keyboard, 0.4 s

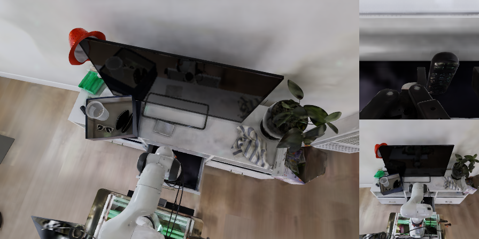R -93 1647 20, -10 89 -45, -97 1 25, 47. Camera 1329, 0 95 31, 100 0 0

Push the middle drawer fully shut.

> r3 x1
